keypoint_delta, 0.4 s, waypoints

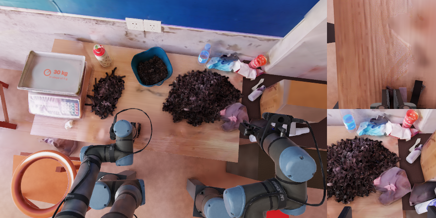R 350 829 118, 7 87 48, 99 0 -13, 87. L -167 1234 109, 1 100 0, 11 0 99, 9. Camera 1254, 0 98 21, 100 0 0

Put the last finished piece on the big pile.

R500500500496500501504500499 L500484500499500491501500508
